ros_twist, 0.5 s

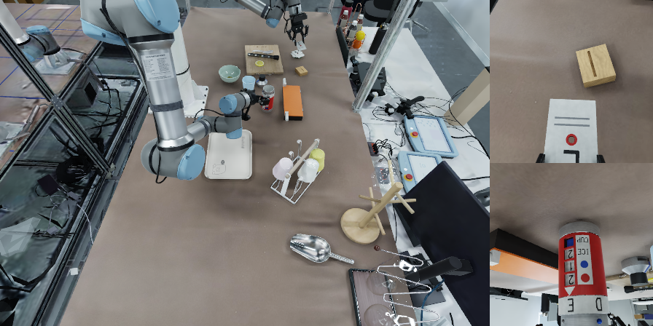R 441 -90 143, 49 76 -43, -84 54 1, 87. L 680 480 113, 27 -36 -89, -95 -25 -19, 50. Camera 413 -1138 1000, -3 58 -81, 100 6 0

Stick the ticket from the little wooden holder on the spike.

right_twist: {linear: {x: 0.000, y: 0.000, z: 0.000}, angular: {x: 0.00, y: 0.00, z: 0.00}}
right_gripper: {position: 0.088}
left_twist: {linear: {x: -0.079, y: 0.067, z: -0.047}, angular: {x: -0.33, y: 0.24, z: 0.41}}
left_gripper: {position: 0.010}
